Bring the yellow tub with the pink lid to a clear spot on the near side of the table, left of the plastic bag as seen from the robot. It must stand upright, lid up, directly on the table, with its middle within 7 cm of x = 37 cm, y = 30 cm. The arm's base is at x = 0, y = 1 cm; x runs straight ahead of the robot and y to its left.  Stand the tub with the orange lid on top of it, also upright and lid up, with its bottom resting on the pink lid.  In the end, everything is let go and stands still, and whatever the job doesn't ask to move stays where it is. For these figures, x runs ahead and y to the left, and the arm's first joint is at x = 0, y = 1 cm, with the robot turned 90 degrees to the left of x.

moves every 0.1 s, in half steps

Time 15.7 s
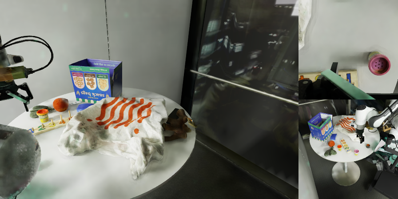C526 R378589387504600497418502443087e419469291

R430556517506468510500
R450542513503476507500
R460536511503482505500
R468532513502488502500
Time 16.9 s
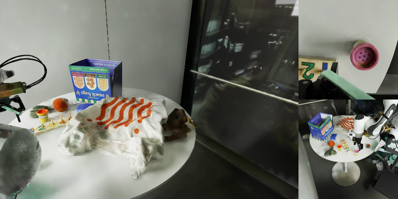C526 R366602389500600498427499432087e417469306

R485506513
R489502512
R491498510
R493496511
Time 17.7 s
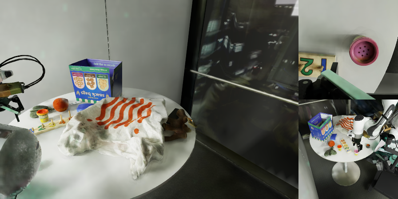C526 R364603391500600500427500432087e417470309

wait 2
R507516497
R510532494
R510548492
R510554490
R509552490
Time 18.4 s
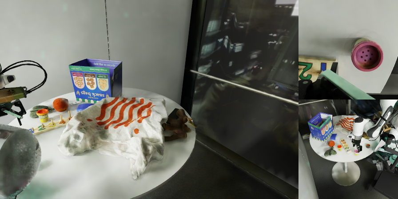C526 R365608391500600500427500432087e417470313

R506544491
R506530491
R506524493
R506520493
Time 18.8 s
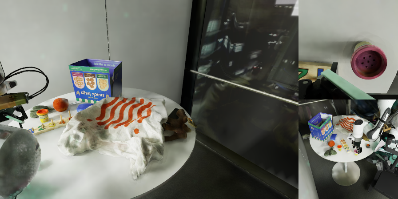C526 R365613390500600499427499432087e417471317

R508520494
R508520492
R508520492
R508516492
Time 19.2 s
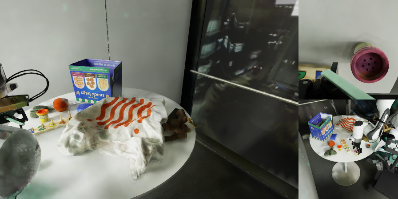C526 R365615390500600499427499432087e417472319

R508514494
R510510494
R510506494
R510504494
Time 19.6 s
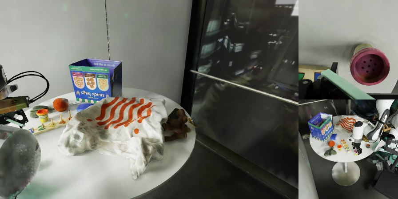C526 R365616390500600499427499432087e417472321

R510502494
R510502494
R510502494
R509500496
R509498498
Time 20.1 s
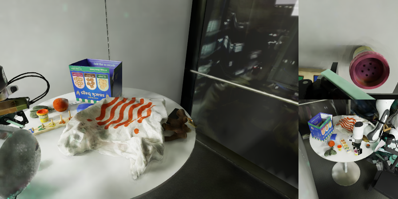C526 R365617389500600499427499432087e417472321

R506496499
R504496501
R504494501
R502496500
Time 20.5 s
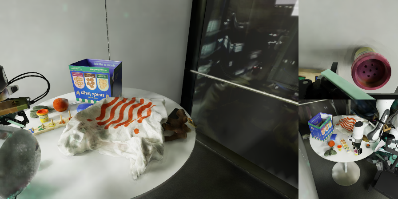C526 R366617390500600499427500432087e417472320

hold
hold
hold
hold
hold
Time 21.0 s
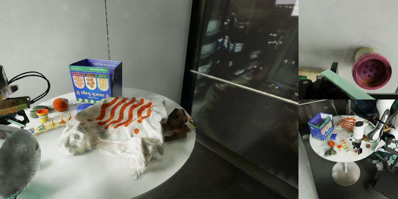C526 R366617390500600500427500432087e417472320

R498500500500498500460
R498500500500498500460
R498500500500498500460
R500500500500498500460
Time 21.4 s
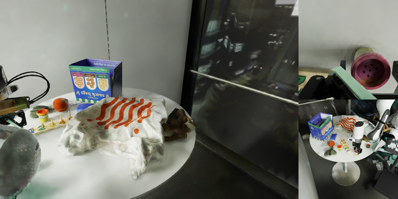C526 R366617389500600500427500432062e417472320

R500500500500498500460
R500500500500498500460
R500500500500498500460
R500500500500500500460
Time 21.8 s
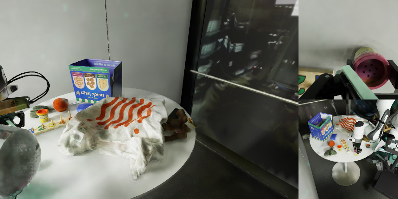C526 R366617389500600500427500432051e417472319

R500500500500500500460
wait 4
R502472500
R503444503
R528434513
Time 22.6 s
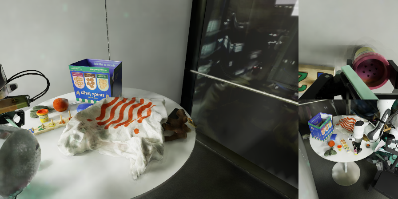C526 R366614390500600501428501431051e417471317

R553432520
R568440524
R582460527
R588478528
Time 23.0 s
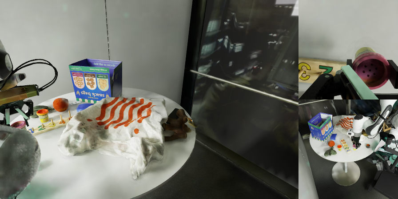C526 R376606396501600503428502431051e419470310

R590490527493502503490
R564496517493502503490
R551514512493502503490
R537526507493502503490
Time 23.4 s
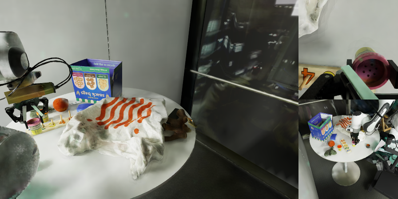C526 R387606400501600502428502431051e420469311

R531534507
R528538513
R525536516
R515528516
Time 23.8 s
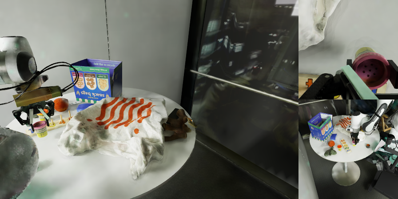C526 R392610400501600500427500431051e421470314

R508528512
R502526511
R500526510
R500528508
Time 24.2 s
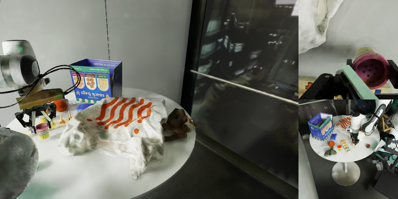C526 R392613401500600500428500431051e422471316

R500524508
R500524508
R500524508
R498520508
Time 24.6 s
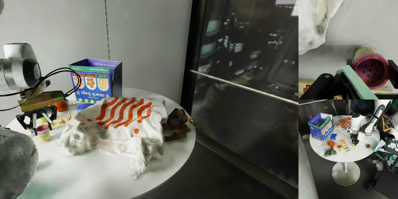C526 R393615401500600500429500430051e422471319

R498516508
R498510508
R498508508
R500506508
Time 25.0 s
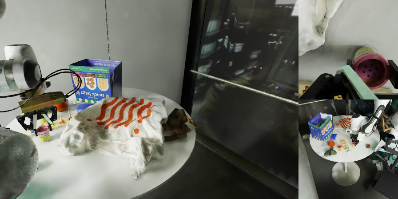C526 R393616401500600500428500430051e422471320

R499506506
R497506505
R495502505
R495500503
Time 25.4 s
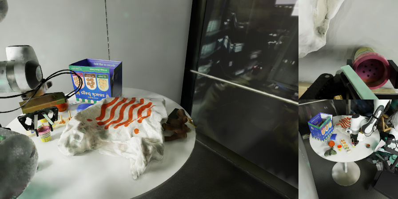C526 R393617402500600500427500432051e422472321

R495500503
hold
hold
hold
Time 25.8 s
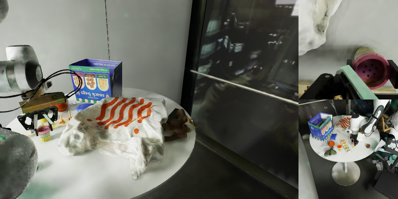C526 R392617402500600500427500432051e422472321

hold
hold
R500500498500500500536
R500500498500500500536
R500500498500500500536
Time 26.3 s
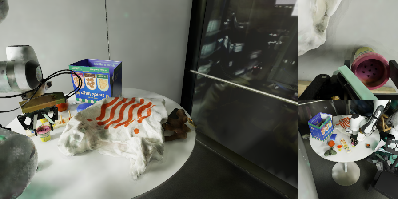C526 R392617402500600500427500432061e422472321

R500500498500500500530
R500500498500500500522
R500500498500500500513
R500500498500500500505
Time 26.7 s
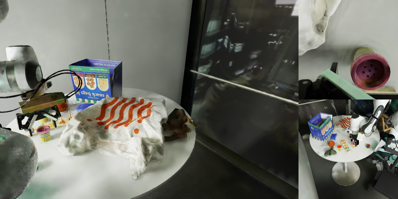C526 R392617402500600500427500432087e422472321

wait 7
R500460498
R500420498
R487390522
R473372545
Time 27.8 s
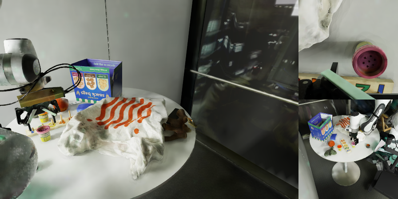C526 R392609404500600501426501432087e422471317

R459402564
R450440575
R445478578
R457500562494500501500
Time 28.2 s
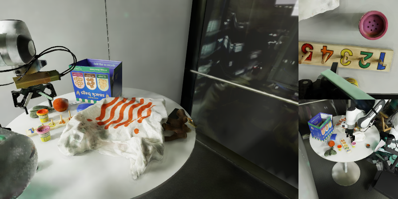C526 R386598414500600503427502432087e421471317

R458512568492500500500
R454514576492500498500
R451512581494500499500
R455510572
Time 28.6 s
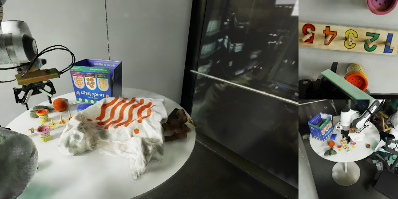C526 R380599424500600503427501432087e422474327

R461516563494500499500
R469522553494500499500
R475522546494500499500
R479522538495500497500
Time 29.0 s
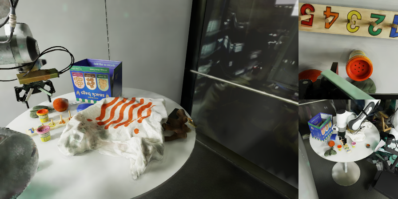C526 R375602431498600502427500431087e422478336

R484520533495500497500
R487516528495500497500
R490514524
R495512523
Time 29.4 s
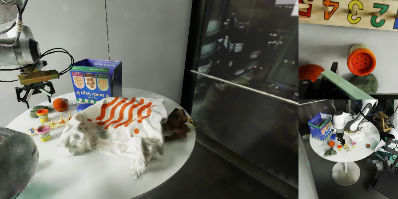C526 R373604435498600501427499431087e421481340

R495510521497500495500
R495510521497500495500
R496508516497500495500
R499506512497500495500
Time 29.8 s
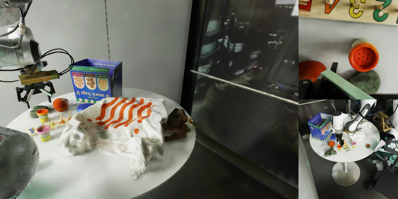C526 R371605437498600501427499432087e421482343

R503504507497500495500
R505504505497500495500
R505502503497500495500
R503502503
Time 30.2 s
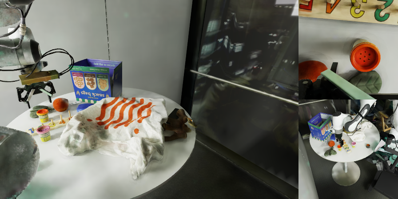C526 R372605438499600501427500432087e421483343

hold
hold
hold
hold
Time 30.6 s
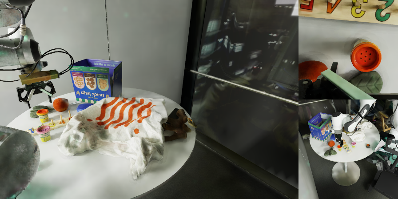C526 R372606438500600500427500432087e420483344

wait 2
R500518500
R500532498
R500542498
R498544502
R495538505
